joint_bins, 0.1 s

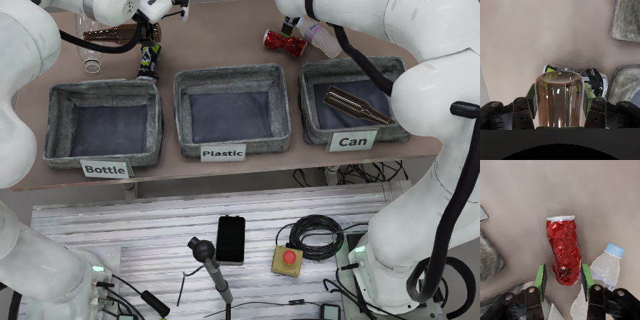R joints 13 10 4 -113 6 132 -48, 594 -207 107, 11 12 -99, 89 -46 4, 46. L joints -31 6 7 -112 4 127 65, 565 164 145, 16 -1 -99, -99 2 -16, 53. Camera -188 -17 1033, 39 -3 -92, -7 -100 0

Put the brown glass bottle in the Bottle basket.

127 131 129 131 130 127 122 254 127 109 126 104 138 140 118 37
